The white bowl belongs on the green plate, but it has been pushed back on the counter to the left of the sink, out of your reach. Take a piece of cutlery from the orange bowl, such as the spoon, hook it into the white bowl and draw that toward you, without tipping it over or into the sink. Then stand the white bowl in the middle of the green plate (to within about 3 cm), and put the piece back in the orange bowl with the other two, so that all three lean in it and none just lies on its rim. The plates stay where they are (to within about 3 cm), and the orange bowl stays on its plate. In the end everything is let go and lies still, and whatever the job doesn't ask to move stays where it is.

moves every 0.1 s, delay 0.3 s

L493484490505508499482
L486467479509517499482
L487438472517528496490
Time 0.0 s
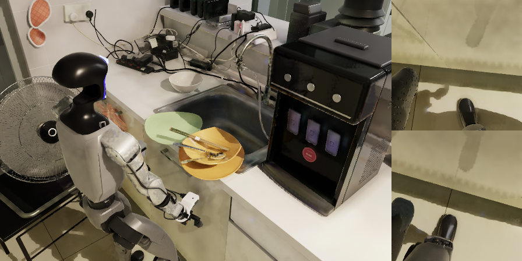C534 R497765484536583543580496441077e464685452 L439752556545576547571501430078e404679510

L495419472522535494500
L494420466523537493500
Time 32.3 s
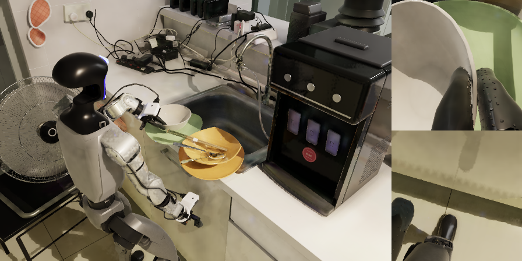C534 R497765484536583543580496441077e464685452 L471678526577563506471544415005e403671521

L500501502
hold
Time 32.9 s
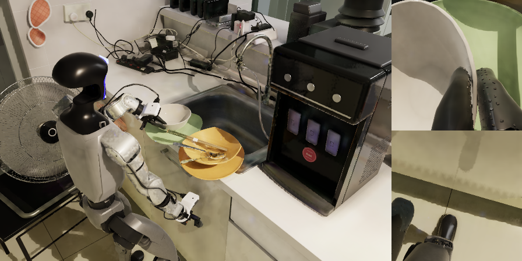C534 R497765484536583543580496441077e464685452 L471678527577563508472545415005e403671521

L499500500499500500536
L500499499500501500526
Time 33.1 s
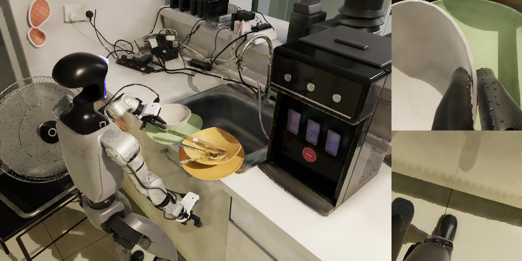C534 R497765484536583543580496441077e464685452 L471678527577563508472544415005e403671521

L501499499500501500507
hold
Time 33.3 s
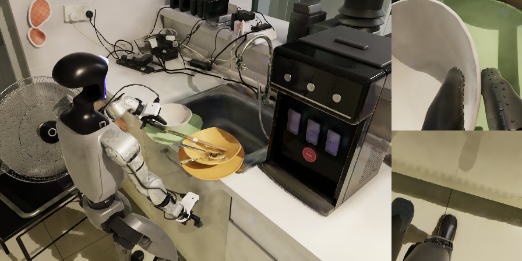C534 R497765484536583543580496441077e464685452 L471679527577563508473544414023e403671521

hold
L501499499
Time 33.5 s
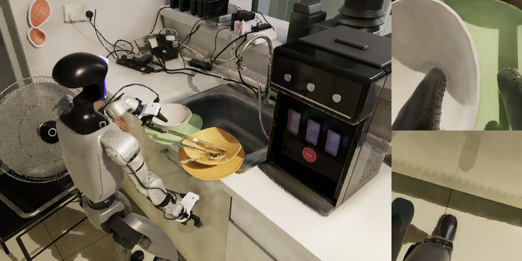C534 R497765484536583543580496441077e464685452 L471679528577563508473543414039e403671521

hold
hold
L494490499501501495500
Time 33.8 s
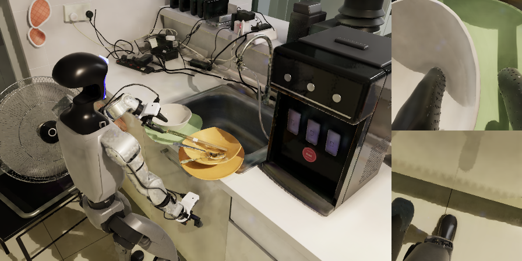C534 R497765484536583543580496441077e464685452 L471679527577563507472543414039e403671521

L489480498501502491500
L482467496501504486500
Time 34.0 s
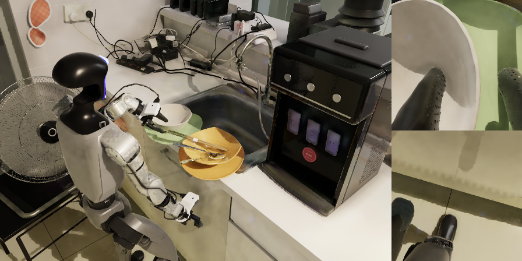C534 R497765484536583543580496441077e464685452 L471679527577563507472543414039e403671521

L480460495502505483500
L481463496502505484500
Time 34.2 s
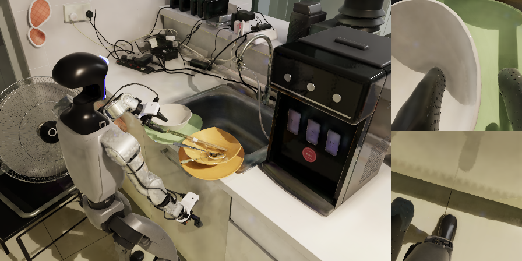C534 R497765484536583543580496441077e464685452 L469676527579560507474545415039e401672521

L484469496502505487500
L490482497501503492500
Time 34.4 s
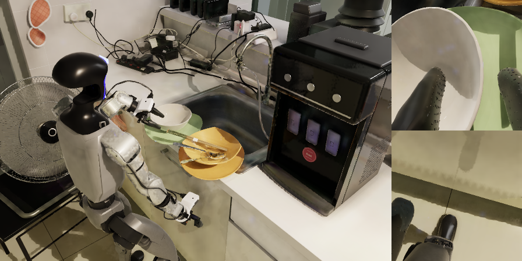C534 R497765484536583543580496441077e464685452 L466670527585553506476548416039e398672521

L495491498501501497500
L498499498
